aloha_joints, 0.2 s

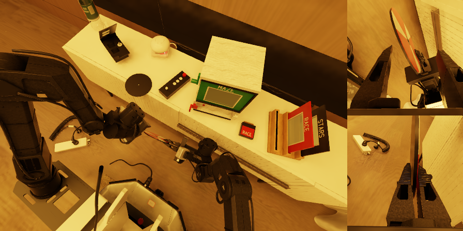R joints 32 156 -79 -70 64 -53, 304 83 212, -12 99 0, 94 11 33, 4. L joints -36 96 -26 -31 20 -92, 281 172 290, 41 -16 -90, 84 -32 44, 50. Camera 183 -33 919, 32 21 -92, 54 -84 0
[-0.628, 1.680, -0.449, -0.545, 0.351, -1.607, 0.49, 0.560, 2.726, -1.384, -1.230, 1.109, -0.932, 0.04]

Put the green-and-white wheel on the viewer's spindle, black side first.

[-0.631, 1.689, -0.451, -0.531, 0.409, -1.513, 0.50, 0.523, 2.635, -1.273, -1.228, 1.093, -0.888, 0.00]
